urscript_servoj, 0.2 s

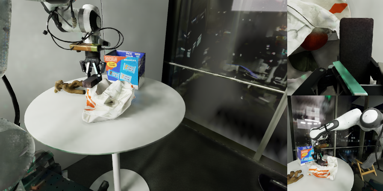R joints 6 22 17 -95 -6 106 13, 570 214 158, -17 -6 -98, -20 98 -2, 47. Camera -52 -331 460, 83 34 -44, 39 -92 4
servoj([0.1023, 0.3899, 0.3021, -1.6583, -0.1121, 1.8524, 0.2346])
rq_move(118)

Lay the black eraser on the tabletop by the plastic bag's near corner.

servoj([0.0955, 0.2587, 0.3286, -1.8559, -0.0485, 1.9323, 0.2501])
rq_move(237)
